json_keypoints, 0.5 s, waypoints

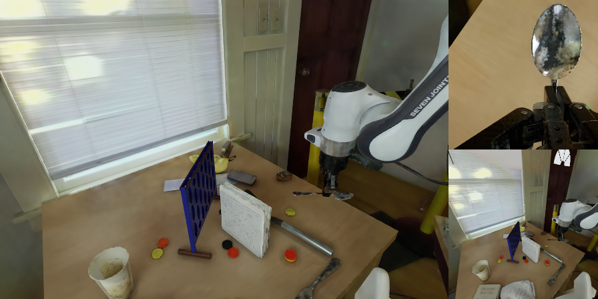R 425 -135 104, 2 -13 -99, -20 97 -13, 6. Camera 425 524 587, 41 -78 -47, -90 -44 -6
{"arm": {"points": [421.9, -119.1, 222.8, 427.2, -147.1, 105.5, 422.0, -122.1, 102.1]}}

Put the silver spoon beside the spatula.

{"arm": {"points": [424.9, -115.6, 217.9, 432.4, -138.0, 99.9, 424.0, -120.1, 97.6]}}
